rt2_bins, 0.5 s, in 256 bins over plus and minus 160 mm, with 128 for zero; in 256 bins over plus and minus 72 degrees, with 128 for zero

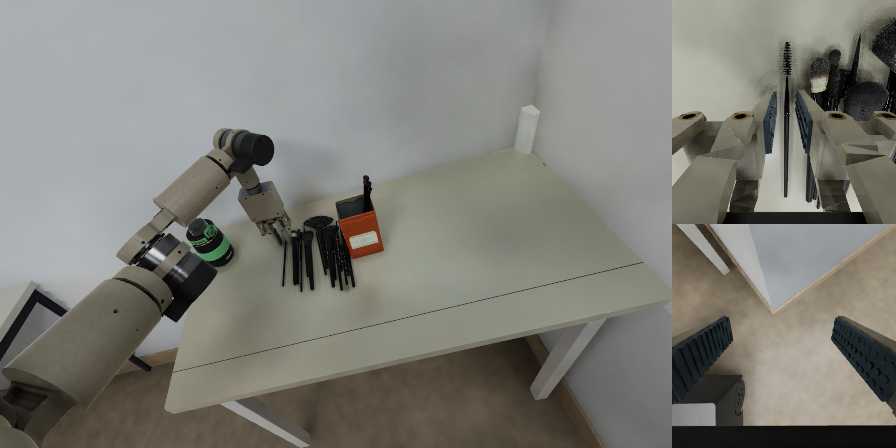R 449 -433 -202, 41 -2 -91, -1 -100 2, 76. L 645 565 21, 0 0 -100, 55 -84 0, 16. Base. Head 32 50. Camera 297 22 624, 51 49 -70, 47 -84 -25

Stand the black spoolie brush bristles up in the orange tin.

0 128 128 128 128 128 128 0 128 128 124 128 128 127 255 128 128 128 128 128
